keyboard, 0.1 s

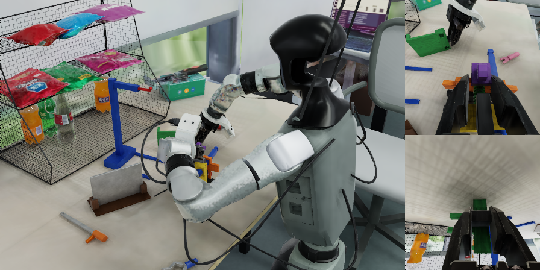R -22 679 1178, -50 87 0, 1 0 -100, 22. L -12 591 975, 33 50 80, 93 -1 -38, 24. Camera 710, 0 49 87, 100 0 0

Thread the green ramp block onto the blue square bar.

R> x22 L> f1 x24
